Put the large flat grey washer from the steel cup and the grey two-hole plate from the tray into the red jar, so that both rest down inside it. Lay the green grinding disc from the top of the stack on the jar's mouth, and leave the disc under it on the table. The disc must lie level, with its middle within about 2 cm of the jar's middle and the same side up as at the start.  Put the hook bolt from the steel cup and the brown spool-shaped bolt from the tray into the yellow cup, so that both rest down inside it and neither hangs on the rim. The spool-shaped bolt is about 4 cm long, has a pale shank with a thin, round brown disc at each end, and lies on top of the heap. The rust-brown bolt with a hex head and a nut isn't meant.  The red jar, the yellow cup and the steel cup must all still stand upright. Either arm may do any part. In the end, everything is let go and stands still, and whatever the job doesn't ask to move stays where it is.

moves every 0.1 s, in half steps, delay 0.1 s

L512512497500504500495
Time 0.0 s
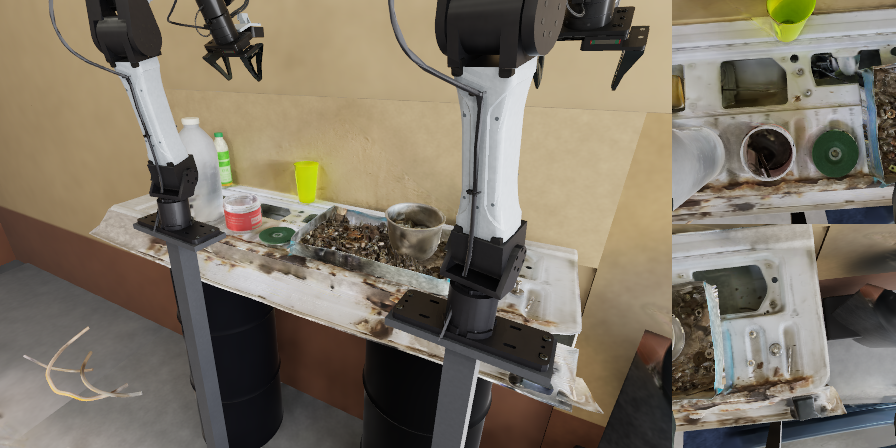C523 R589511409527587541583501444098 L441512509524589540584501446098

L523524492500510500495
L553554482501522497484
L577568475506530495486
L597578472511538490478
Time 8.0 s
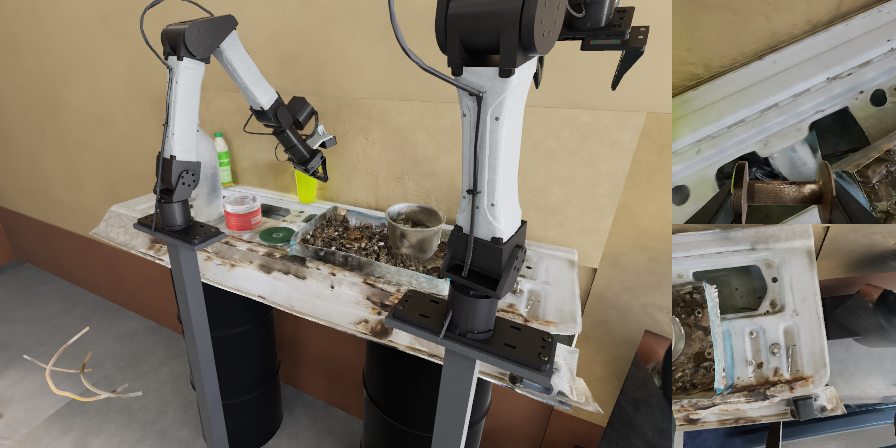C523 R589511409527587541583501444098 L486581524549578540562501422038

L419416615516438488490
L431416603517446490490
L452426576515458491490
L463436557513468494490
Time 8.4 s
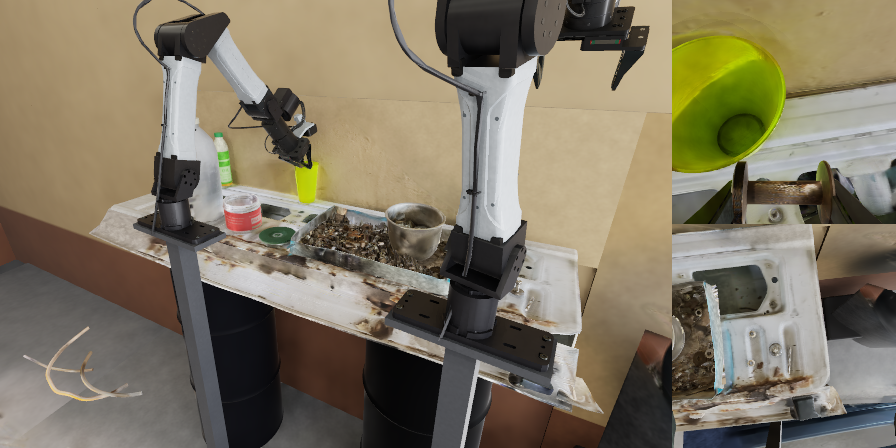C523 R589511409527587541583501444098 L474575540539575554581500442038

L475450536511478495490
L484454527510484498490
L488456521510488498490
L490456520511490499490
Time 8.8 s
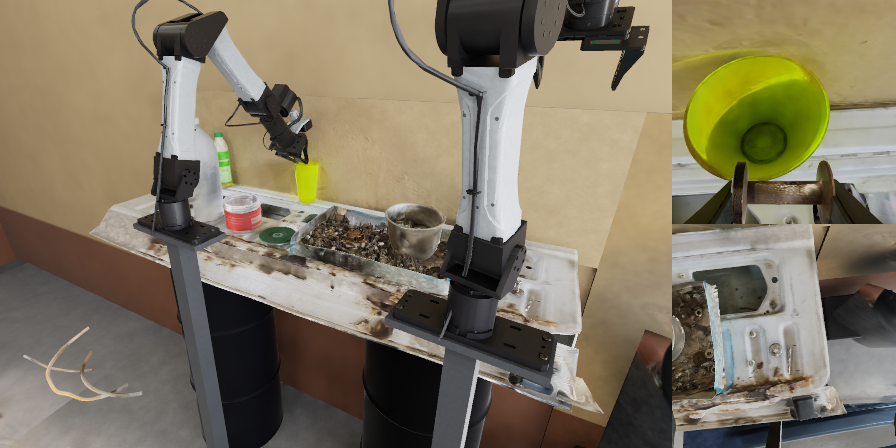C523 R589511409527587541583501444098 L471574543536574557585499448038

L491456522513490499490
L491456522513490499490
L494458520512492497490
L496464515510494498490
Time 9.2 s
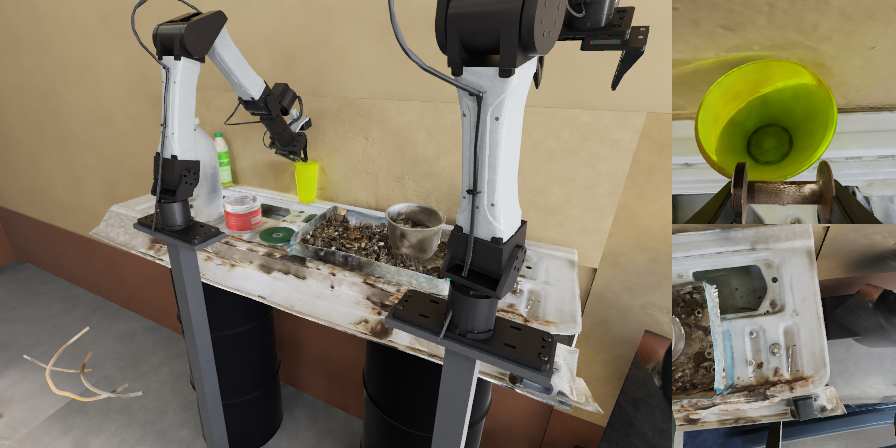C523 R589511409527587541583501444098 L471572544534573559587500450038

L497478508505498497490
L499494503
hold
L501504497
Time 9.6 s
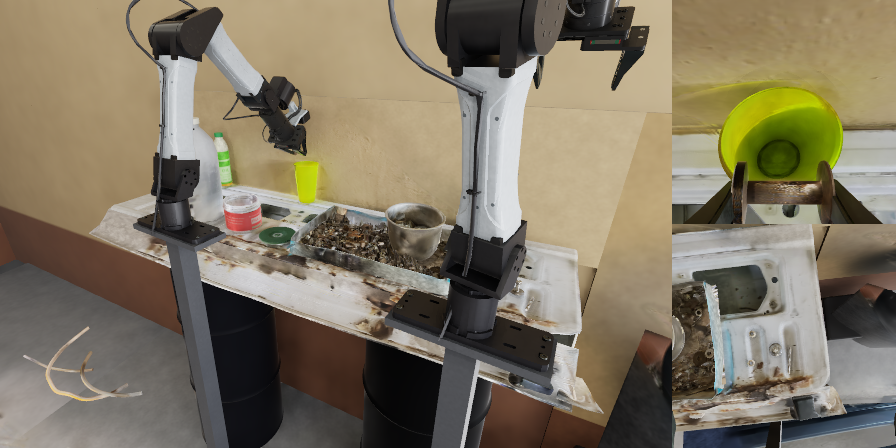C523 R589511409527587541583501444098 L470568546534571562588501452038

L501504497
L502504499
L501504497
L502504499
L502504499
L500504500
hold
L502504499
L502504499
L502504499
L504508505
L507512510
L516520525
L524530537
L528534546
L529534548
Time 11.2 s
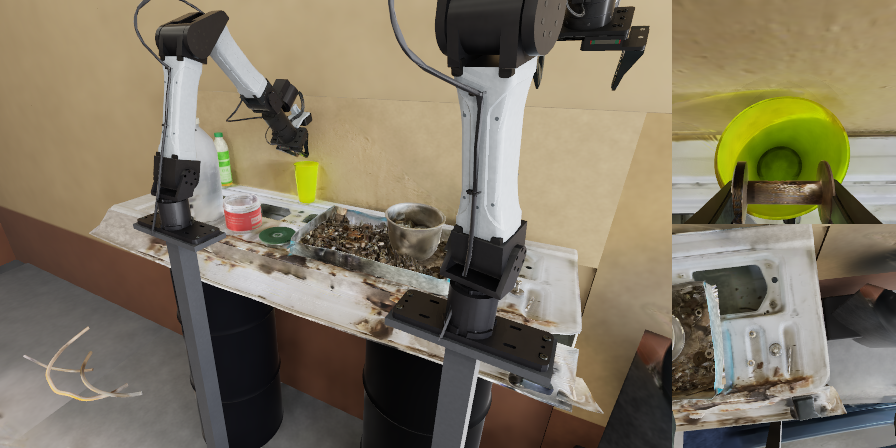C523 R589511409527587541583501444098 L472570549533572561588501452038

L524534537
L516538525
L510534513
L508528507
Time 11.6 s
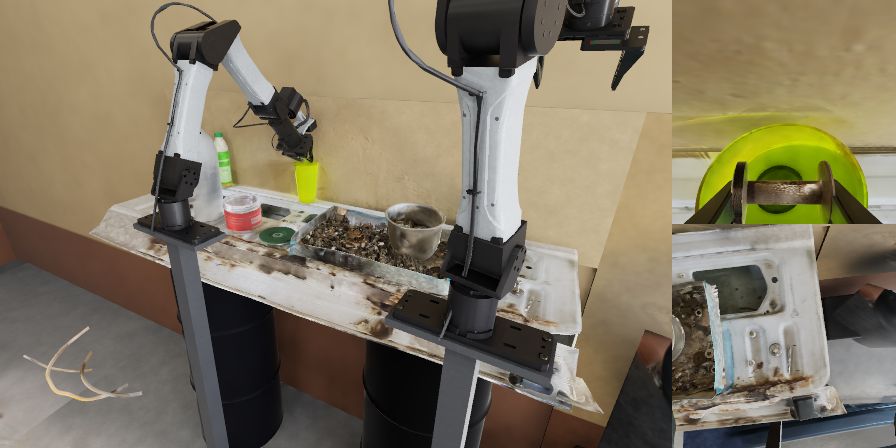C523 R589511409527587541583501444098 L474576554533572561588501452038

L504520505
L504518503
L502518499500500500514
L501520497498500501508
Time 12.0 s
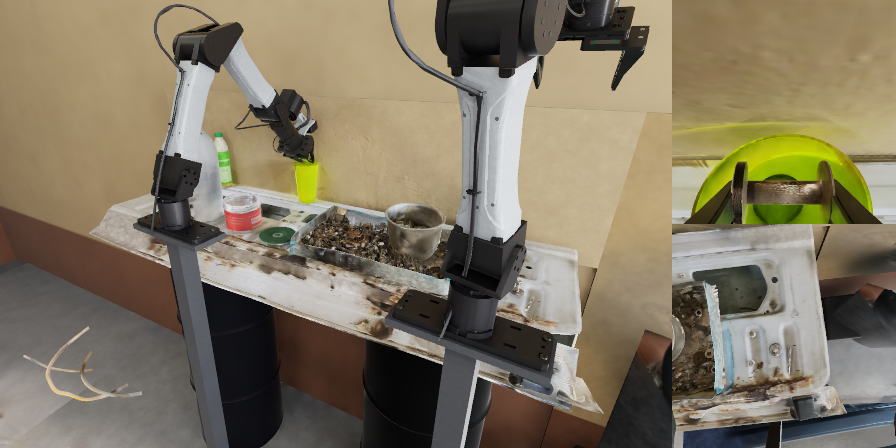C523 R589511409527587541583501444098 L475576555534570563588501452039

L500522496
L499524494
L499524494
L498520492
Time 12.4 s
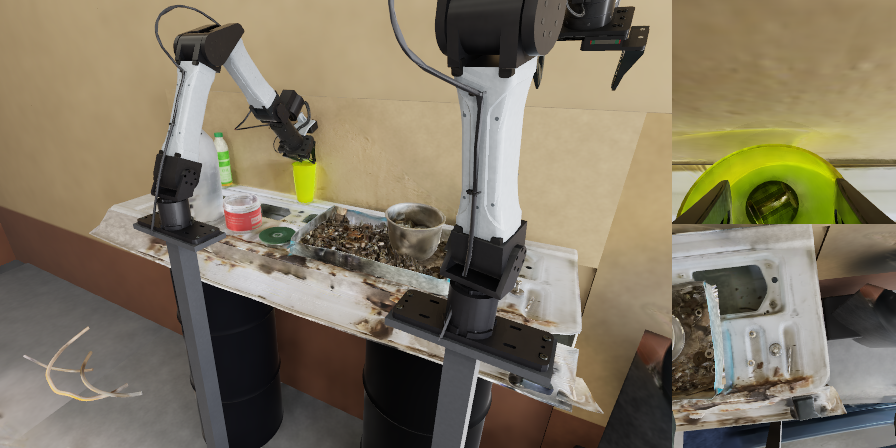C523 R589511409527587541583501444098 L475576556534570563588501452046

L498514492
L497508495
L499504498
hold
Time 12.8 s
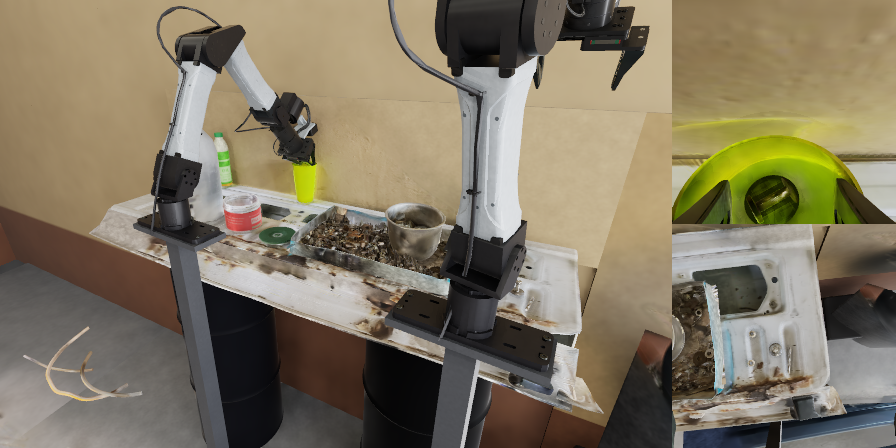C523 R589511409527587541583501444098 L475579555533571562588501452046

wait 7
L498492496
L497484495
L492462488
L490440483
L507418463498502501500
L525404446501504502500
L556414418495508504500
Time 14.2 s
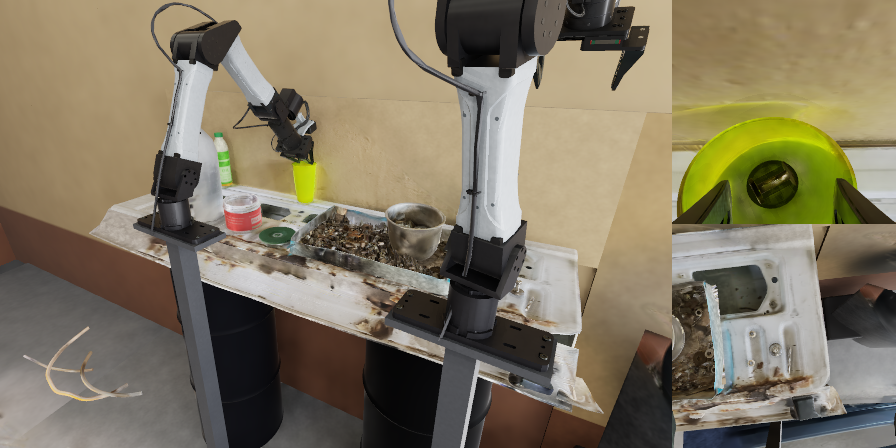C523 R589511409527587541583501444098 L474575552533573560587501452046

L578428397492510506500
L587454384488510508506
L587468379487506510506
L586480378487504510500
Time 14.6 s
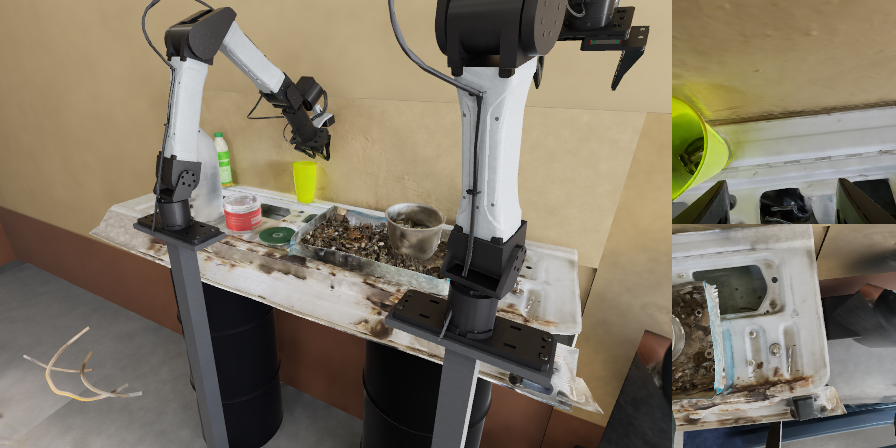C523 R589511409527587541583501444098 L487569537535577553583501444048

L587482379489502510500
L586488382489500510500
L584498383487500510500
L582512384484500514500
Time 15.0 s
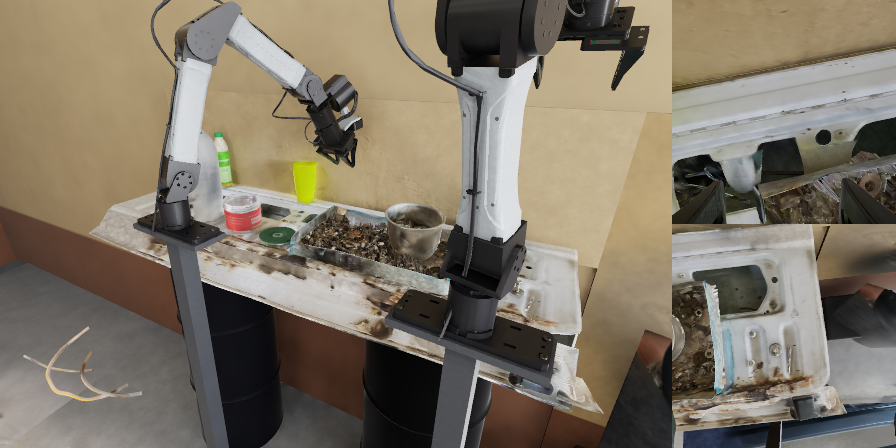C523 R589511409527587541583501444098 L505568515536582545577501437051

L579516381485500516500
L579516381485500516500
L581514380485500516500
L575518387487500515500
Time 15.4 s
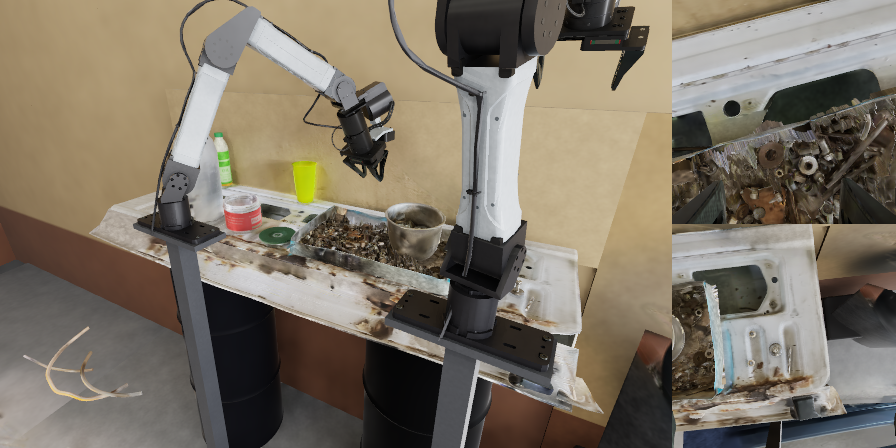C523 R589511409527587541583501444098 L522572494534587536573500432051

L569524392491498513500
L556530403494494511500
L553530411498492510500
L544526429501490506500
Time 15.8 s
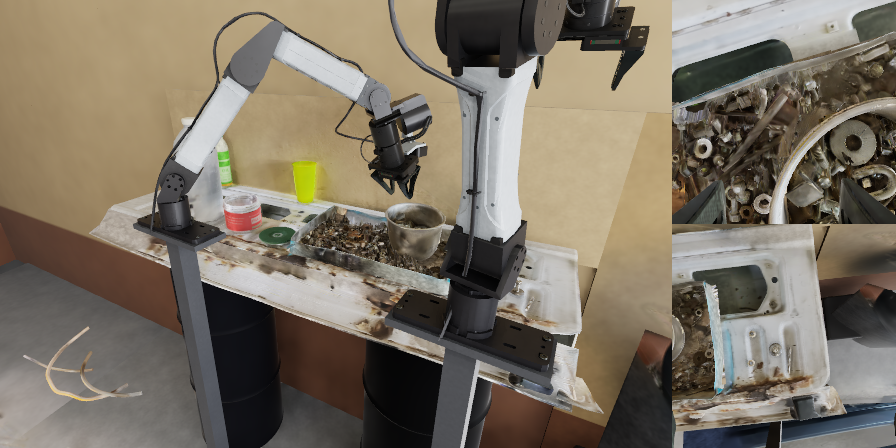C523 R589511409527587541583501444098 L537577474531591528570498428051

L538520445503490505500
L520510468504490505500
L512502483504492503500
L499496498504492505500
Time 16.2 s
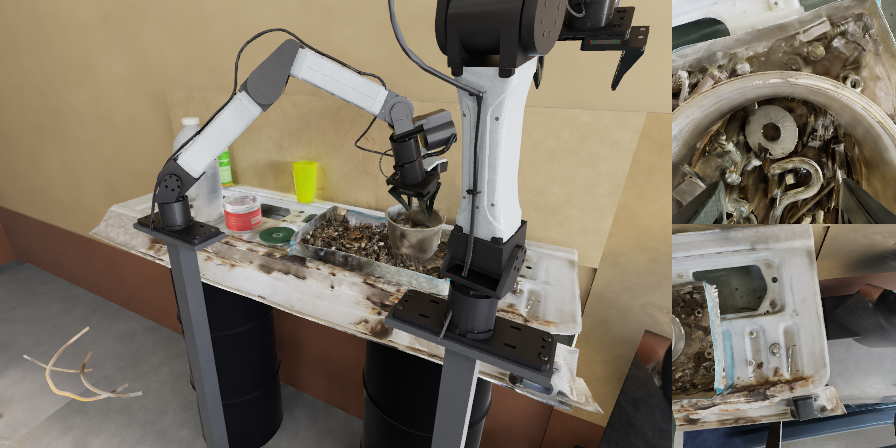C523 R589511409527587541583501444098 L546583460530592527570498429051

L495490504504494503500
L494490507505496502500
L493492508506496504500
L493492508506496504500
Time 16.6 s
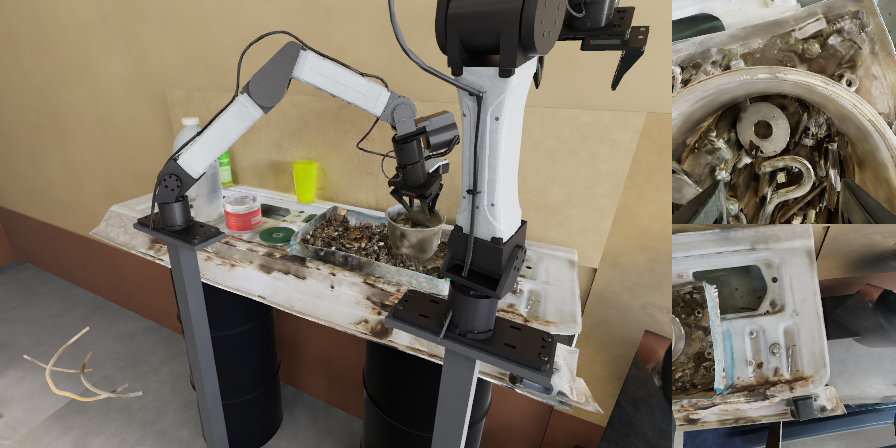C523 R589511409527587541583501444098 L547583459529592527571498430051

L494490510505496502500
L495492509
L498492505
L499492503
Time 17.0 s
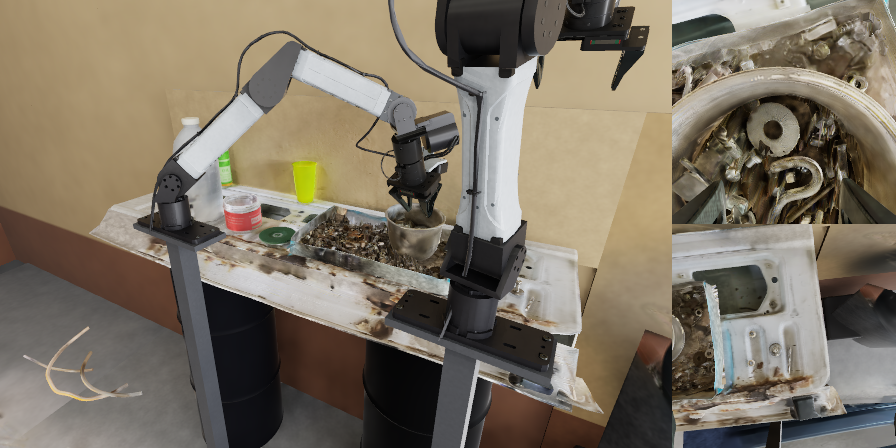C523 R589511409527587541583501444098 L546583460528591529572500431051

L501494502
L502494499
L504494498
L504494498
L502494499
L502496499
L502496499
hold
L502496499
hold
L500496500
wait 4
L502506504
L503518507
L507540514
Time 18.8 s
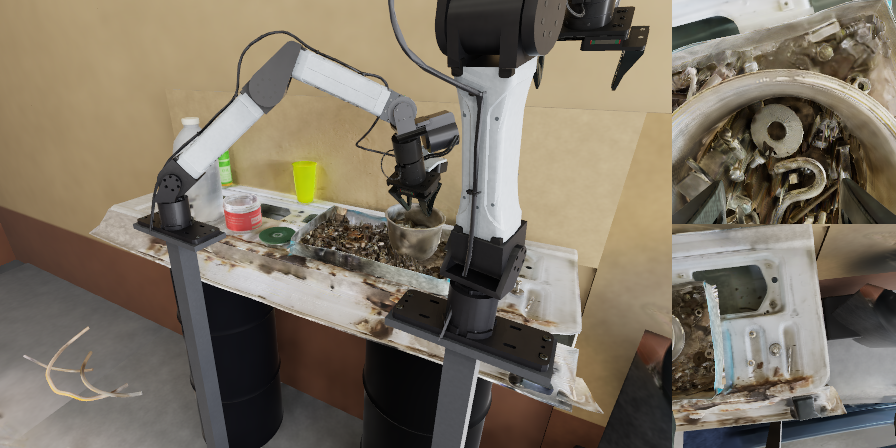C523 R589511409527587541583501444098 L546583461528591530573501431051

L509564518
L507580523
L504590522499502507500
L501590515498502510500
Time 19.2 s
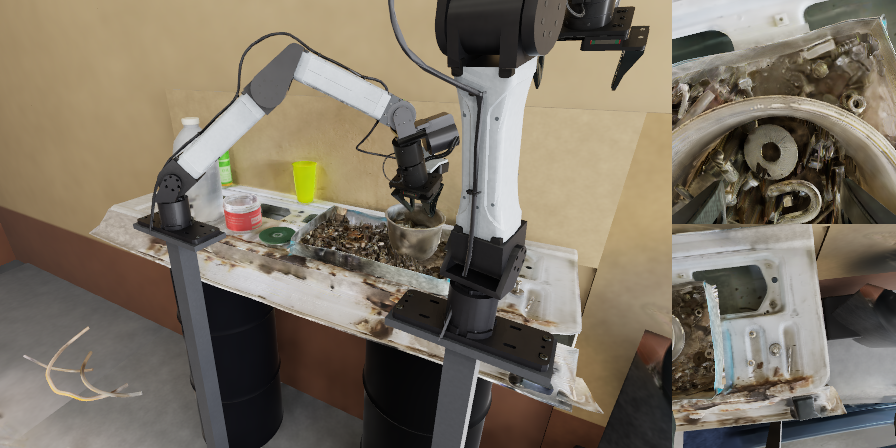C523 R589511409527587541583501444098 L548584463531590531573498432051

L498580510498504510500
L500560504498504505500
L502546504
L499540503
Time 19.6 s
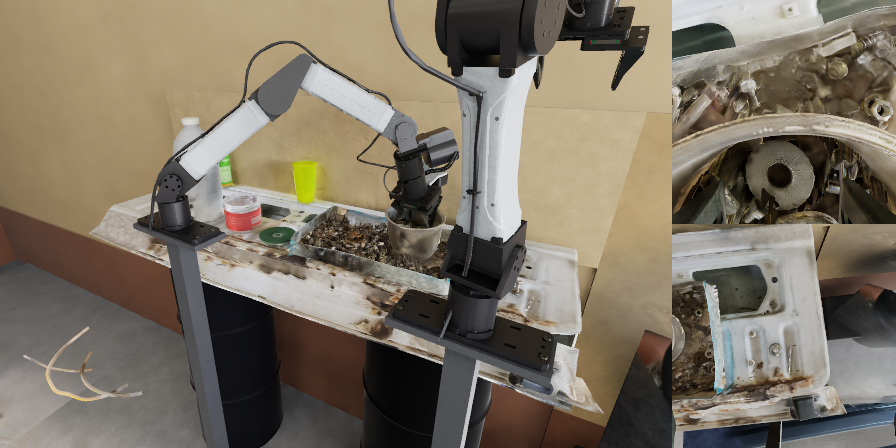C523 R589511409527587541583501444098 L549592465529591531573500432051

L495542503496504506500
L490544502497504508500
L490544502497502508500
L489544501497502508500
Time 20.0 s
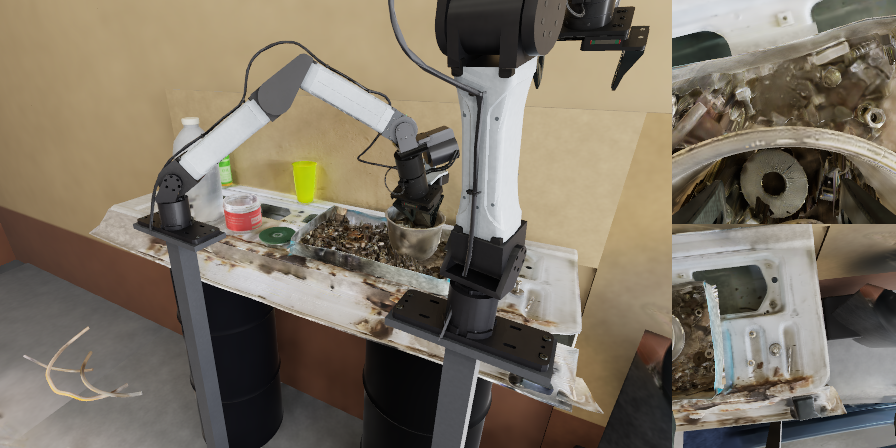C523 R589511409527587541583501444098 L550591465531590531573499432051

L488542499497502508500
L490530498499502507500
L496514500
hold
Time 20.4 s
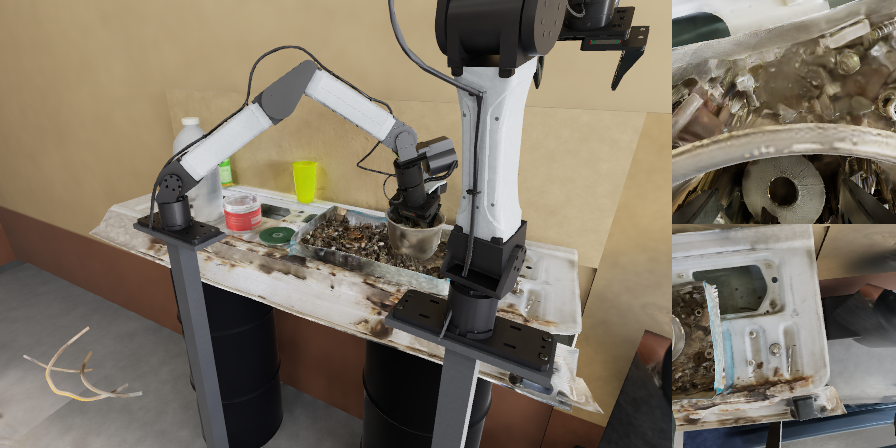C523 R589511409527587541583501444098 L548597465528591530572501431051

hold
hold
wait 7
L500496500500500500493
L500498500500500500493
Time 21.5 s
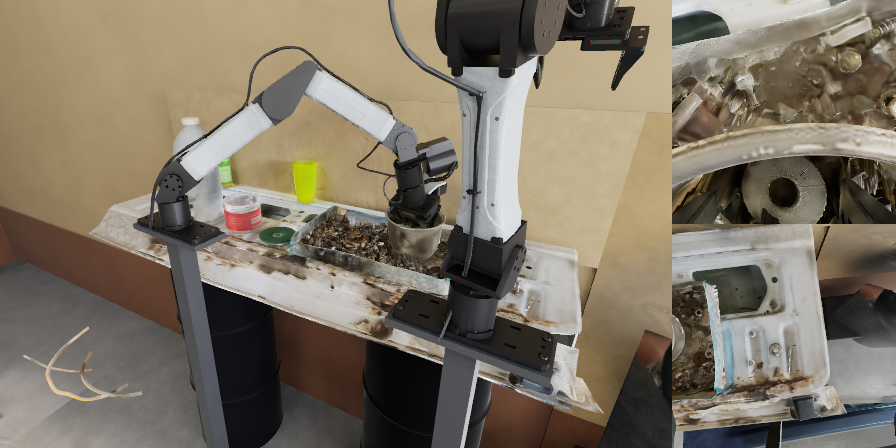C523 R589511409527587541583501444098 L548597465527591530572501431050

L500498500500500500486
L499496503500500500486
L497498504501500502486
L494498505503498501486
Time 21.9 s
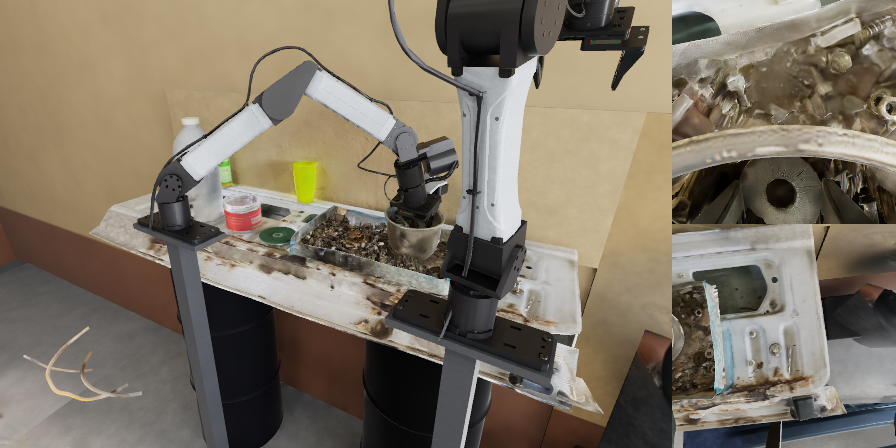C523 R589511409527587541583501444098 L549597464529591529572499430034

L494500505503498501486
L494500505503498501493
L494500505503498501493
L494500505503498501493
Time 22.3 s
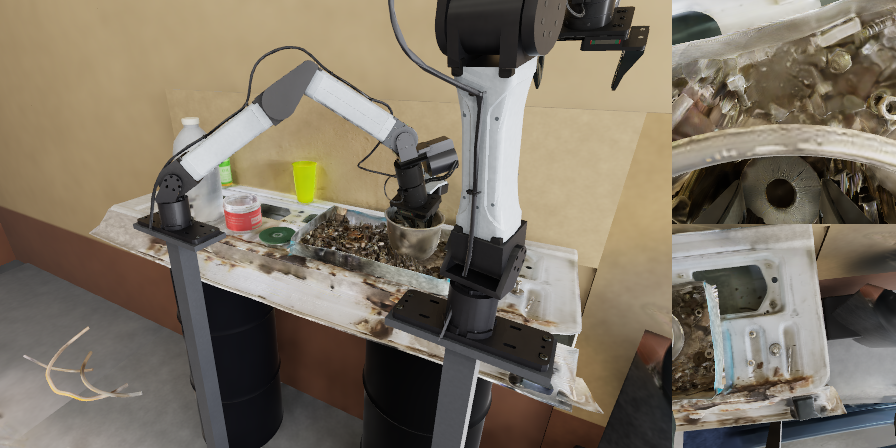C523 R589511409527587541583501444098 L549597464529591529572499430034

L495500504
L495500504
L495500504
L495500504
L495500504
L495500504
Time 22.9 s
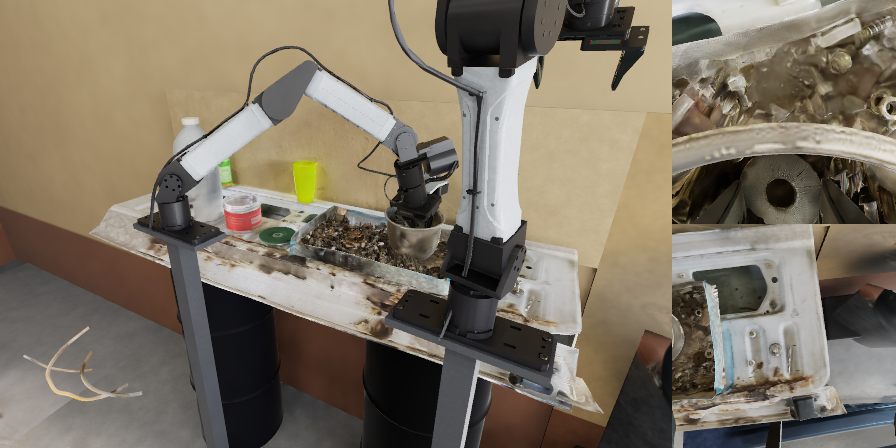C523 R589511409527587541583501444098 L549597464529591529572500430034

L495500504
L495500504
L495500504
L495500504
L495500504
L495500504
L497496504
L499492503
L503480501499500498490
L504470500498500496490
L500448496
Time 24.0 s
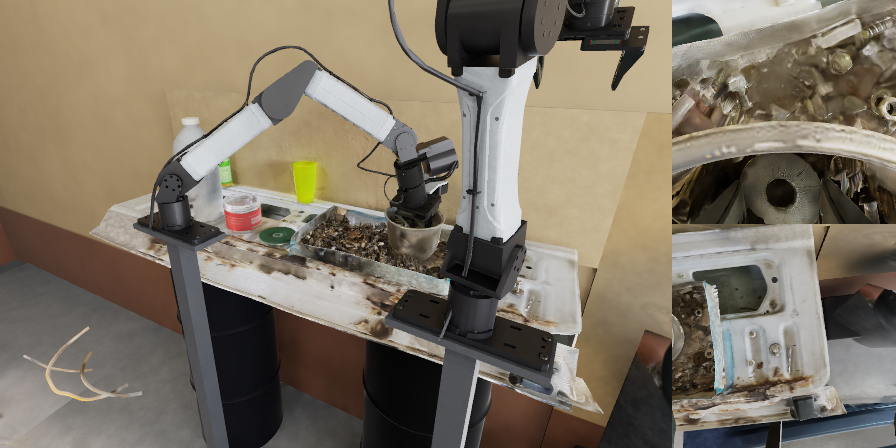C523 R589511409527587541583501444098 L549597464529591530572500430034

L498426490497500495490
L489396476497500495490
L491372458495502489490
L470366461490504489490
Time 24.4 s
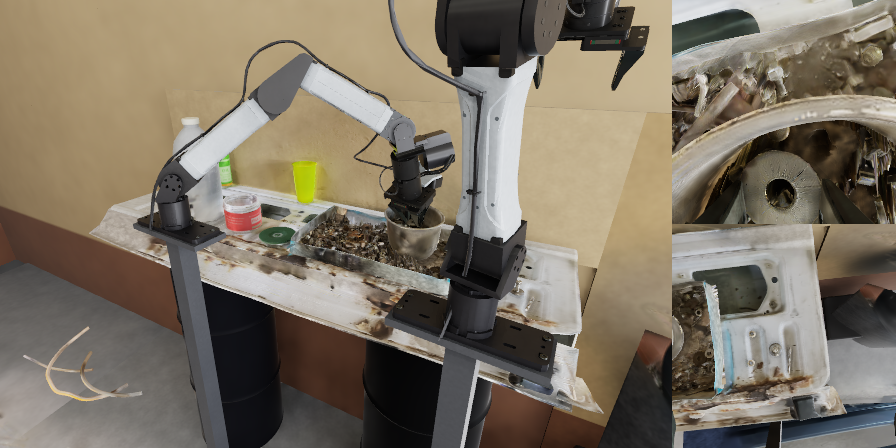C523 R589511409527587541583501444098 L544591467523592533574505433033

L447374476486504493490
L418402494483504497490
L406426507479504499490
L391460523476504500490
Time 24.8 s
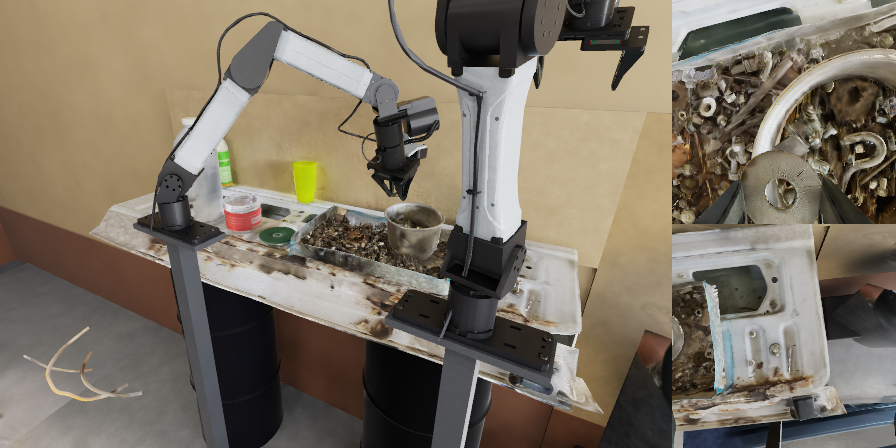C523 R589511409527587541583501444098 L531575468520592533575507434033

L390480525474506497490
L393494522475510494490
L404496521475512490490
L416494524476514487490
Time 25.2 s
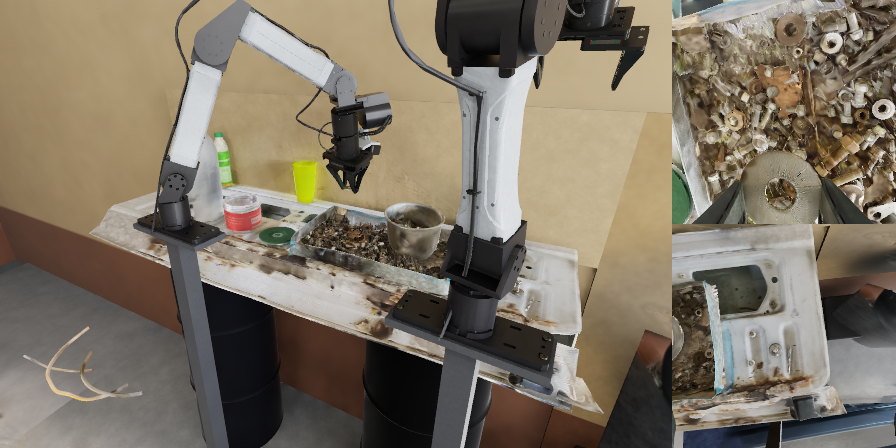C523 R589511409527587541583501444098 L503575478508596526578511439033

L421494529477514484490
L418498532480514485490
L416500533480514485490
L415502536482516486490
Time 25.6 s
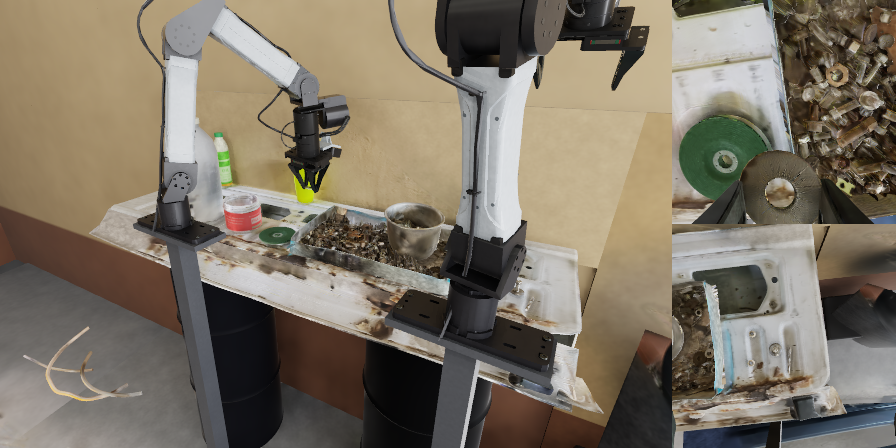C523 R589511409527587541583501444098 L482577486502598519580510440033

L417502539482516486490
L417504544484518485490
L414504547484518485490
L412504548485520487490
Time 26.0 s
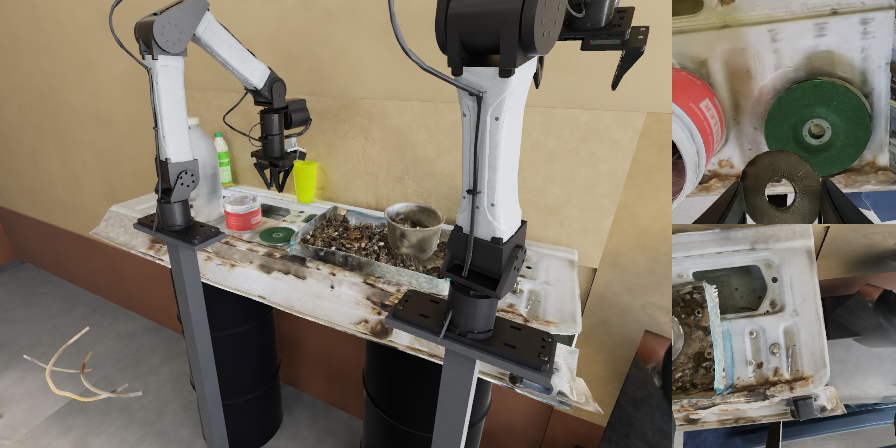C523 R589511409527587541583501444098 L455581495496599510582508444033

L415504549488522488490
L432502543490522487490
L447506538490522487490
L477506526491522486490
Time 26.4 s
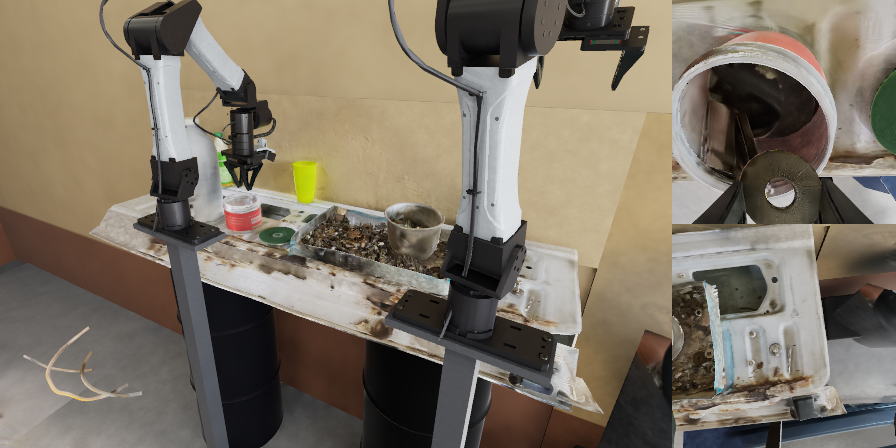C523 R589511409527587541583501444098 L435582503494600505583508445033

L499504525495520485490
L524496522500518482490
L535492523502514481490
L542492522502512481490
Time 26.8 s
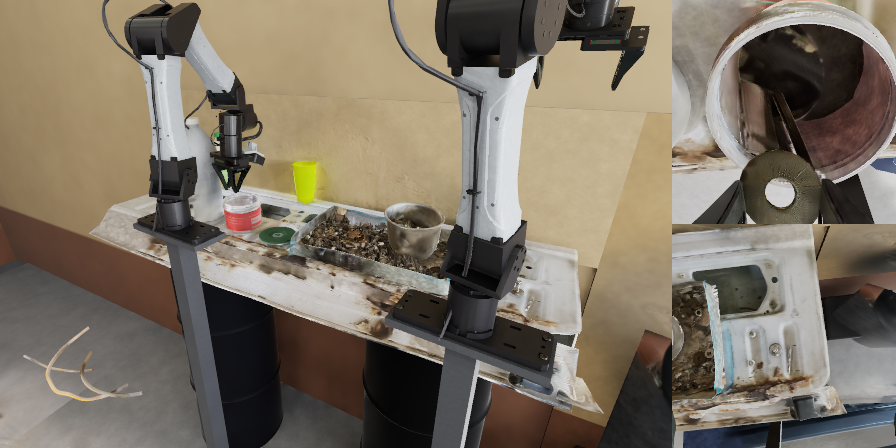C523 R589511409527587541583501444098 L426584504492600499580506440033

L542492522503508483490
L542492522505508482490
L542490524505506482490
L539492521505506482490
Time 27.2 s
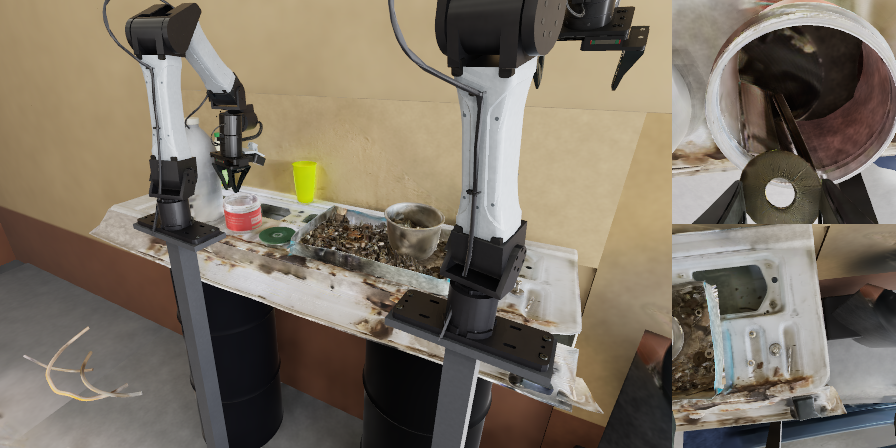C523 R589511409527587541583501444098 L426584505492600499579506439033

L531496514502504486490
L522500505501504488490
L514500502501502493490
L508500503
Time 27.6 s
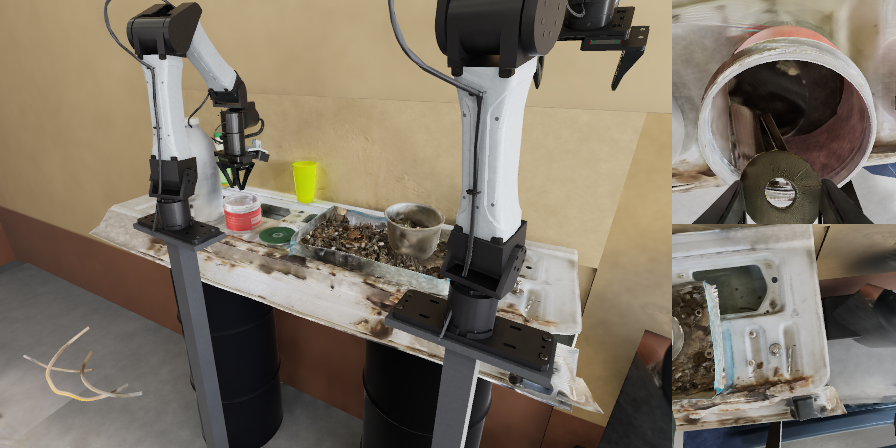C523 R589511409527587541583501444098 L430583506498600500578501438033

hold
hold
hold
hold
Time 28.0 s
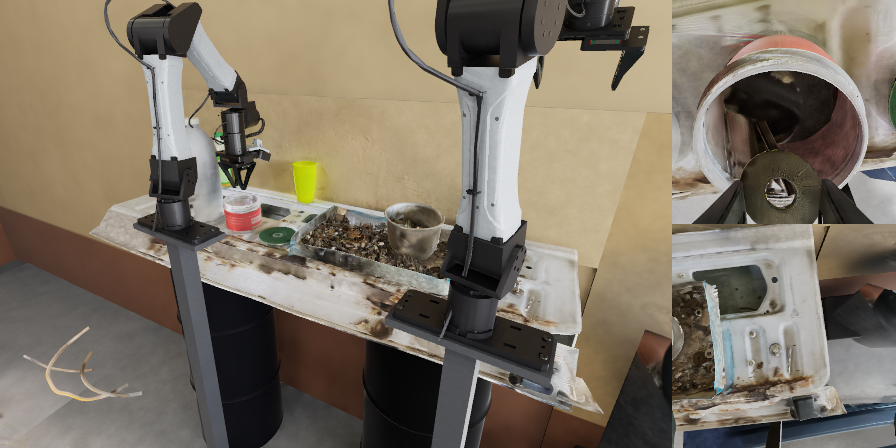C523 R589511409527587541583501444098 L431583507500600500578500437033

hold
L497510499
L497518499
L499538498
L497558493
L496570491
L497570495
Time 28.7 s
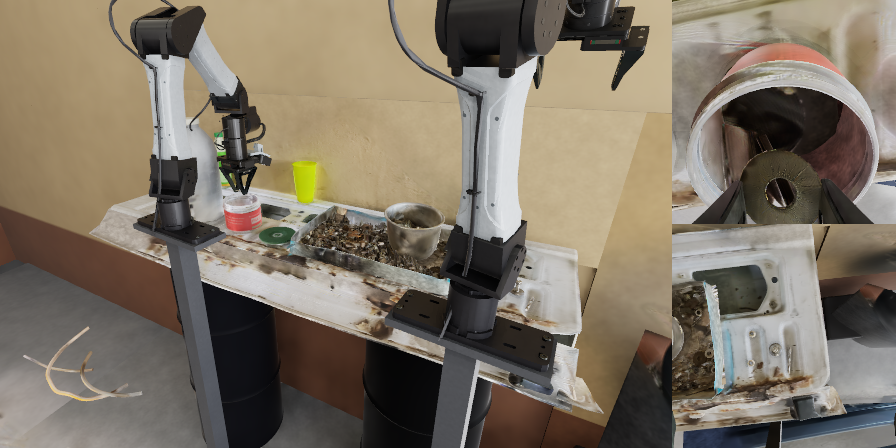C523 R589511409527587541583501444098 L431587508500600501578501437033

L498564501
L499562503
L498550501
L497538499
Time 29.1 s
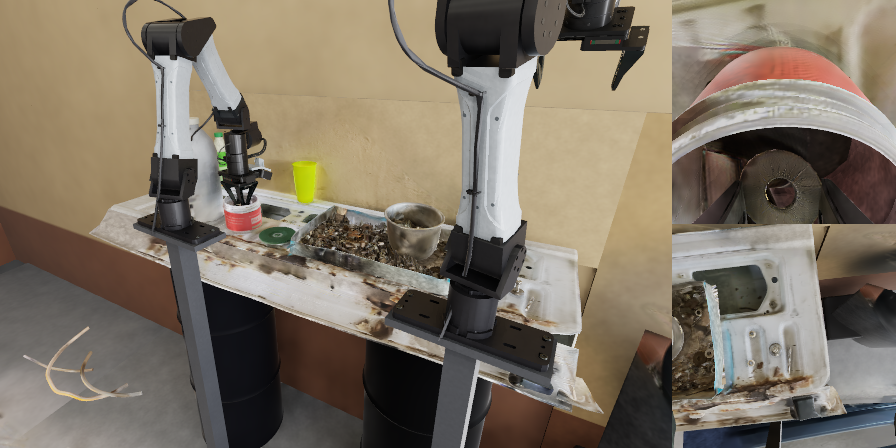C523 R589511409527587541583501444098 L431597507500600500578500437033

L497522499
L496514497
L496512491498500501514
L494510487496500502508
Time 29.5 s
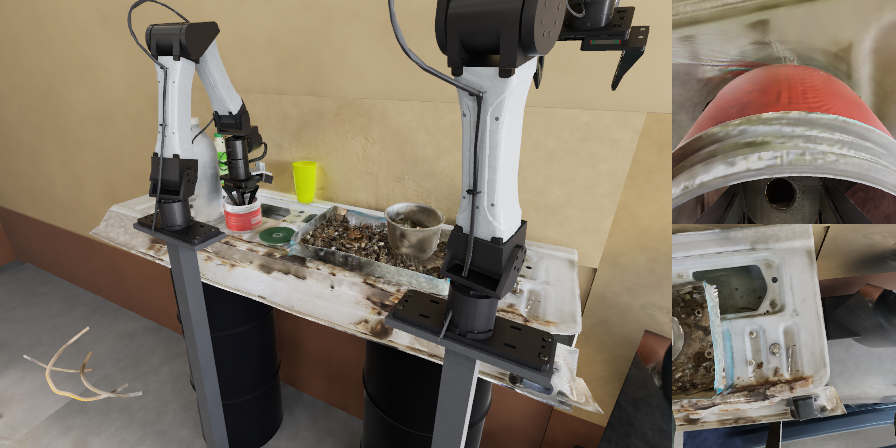C523 R589511409527587541583501444098 L431600508501600502578501437035

L493510486
L493510486
L494510487
L496506491
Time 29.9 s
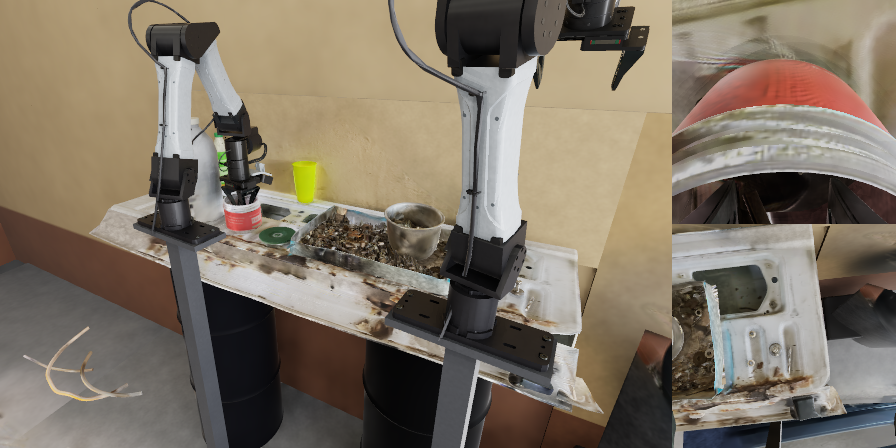C523 R589511409527587541583501444098 L431601508500600502578501437041

L496502497
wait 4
L500486500
L499474498
L498438501
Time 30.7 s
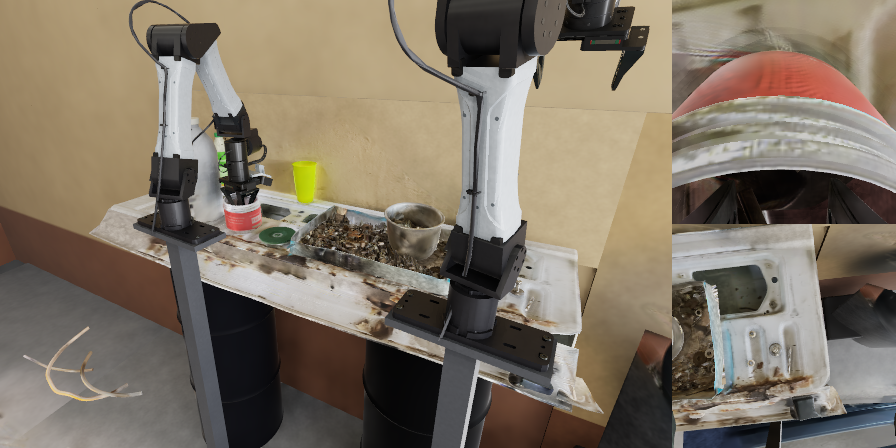C523 R589511409527587541583501444098 L431601507500600500578500437041

L500404504
L525382501505510497500
L548382489503520496500
L582406457498536496500
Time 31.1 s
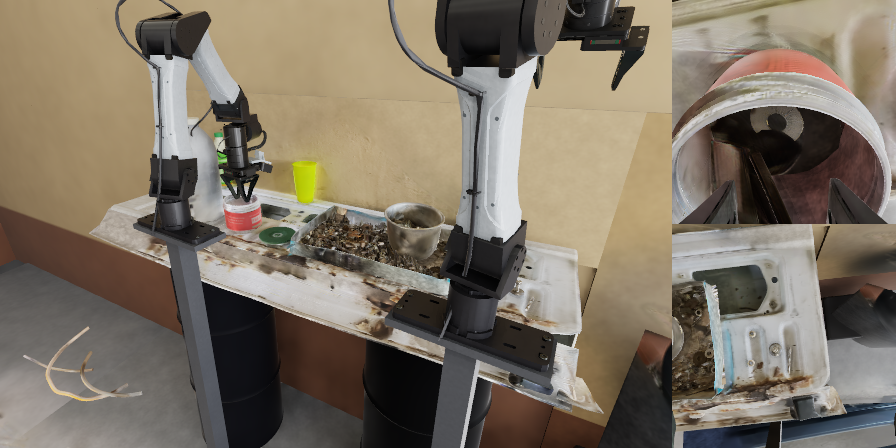C523 R589511409527587541583501444098 L433590508501600503576501435041

L603426438496548495500
L625450428497554493506
L639464430498554490506
L648476435501552488500
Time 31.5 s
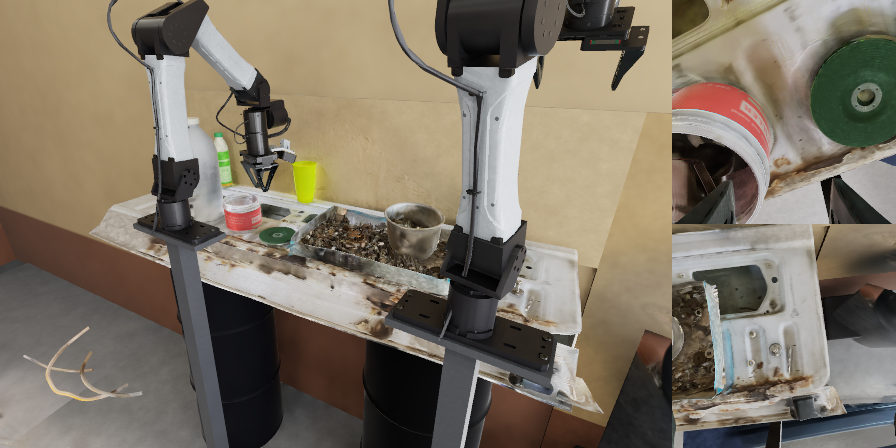C523 R589511409527587541583501444098 L450581499502600501555500417045

L653484439500550487500
L655494440499548487500
L655496440499548487500
L661492442500550487500
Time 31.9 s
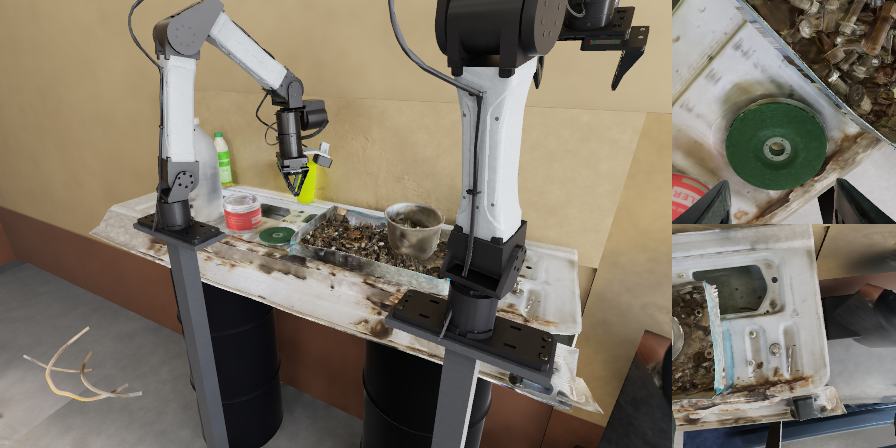C523 R589511409527587541583501444098 L471580488505600500529498404046

L662490441501552484500
L662492441501554484500
L661492438499556485500
L658494437500556487500
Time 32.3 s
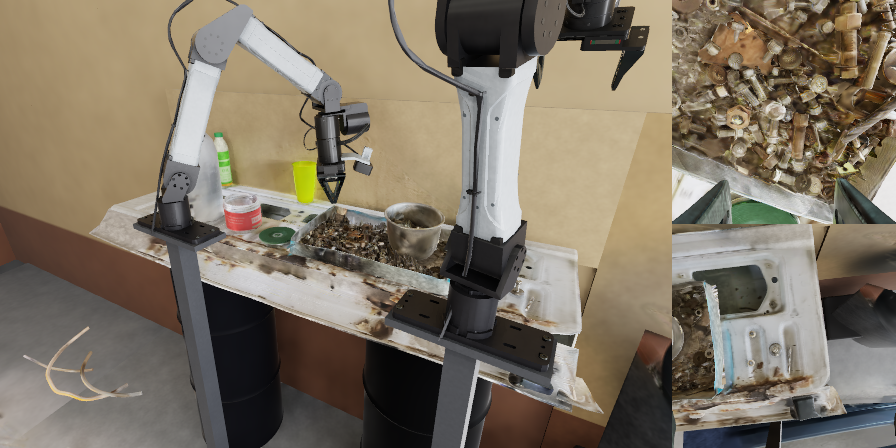C523 R589511409527587541583501444098 L500582477510599499496499400046

L655494434499558487500
L647494431498558490500
L639494430497558493500
L617494438497552495500
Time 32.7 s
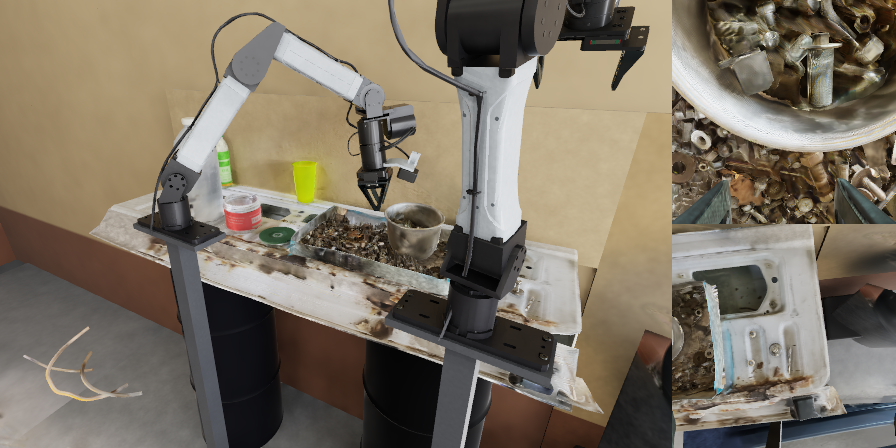C523 R589511409527587541583501444098 L527582467516599496467502406046

L593496443497546499500
L553496457496534502500
L529496468495526504500
L503496479494516507500
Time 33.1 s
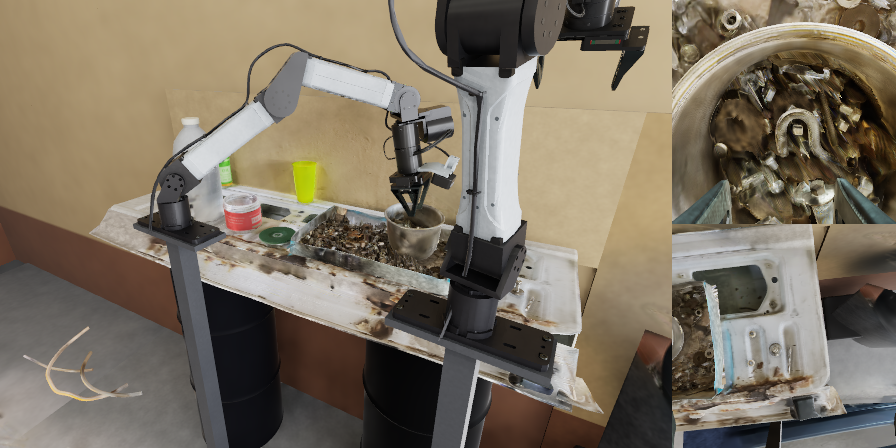C523 R589511409527587541583501444098 L545583460519598494447505415046

L500496487495510504500
L495496489495506504500
L497496488495504503500
L502496490
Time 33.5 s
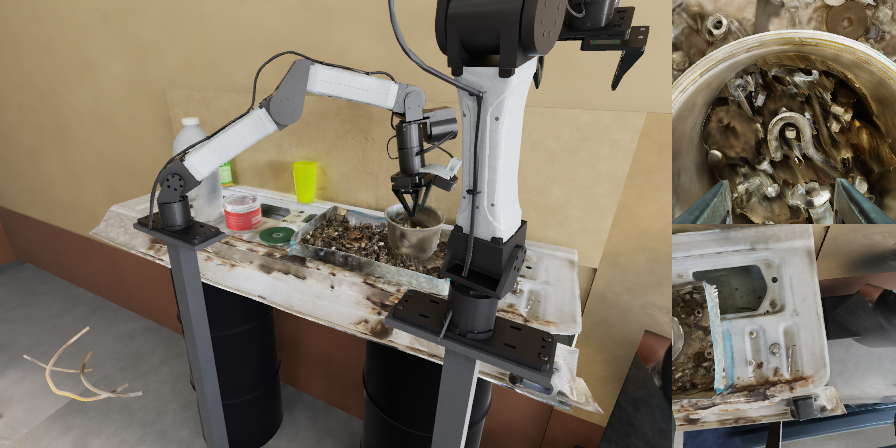C523 R589511409527587541583501444098 L545583459516598493443503418046

L502496490
L503496492
L501498493
L502498495
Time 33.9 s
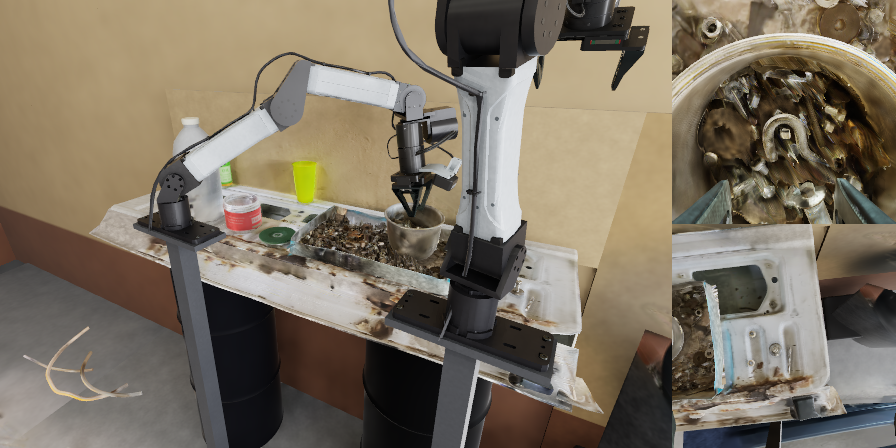C523 R589511409527587541583501444098 L545582458516598491443502418046

hold
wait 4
L501510502500494500500
L499520503500490500500
L499544503501482502500
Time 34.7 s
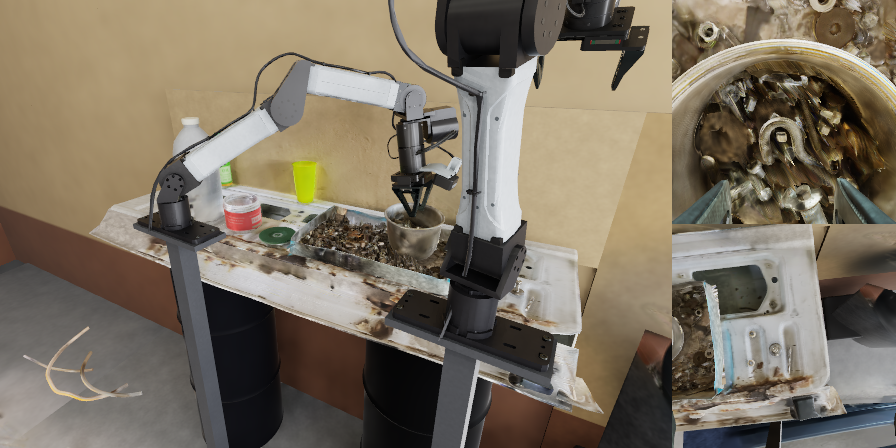C523 R589511409527587541583501444098 L545582457516598490443501418046

L497566504502476504500
L504564503503478501500
L511560506504484500500
L512550507504490500500
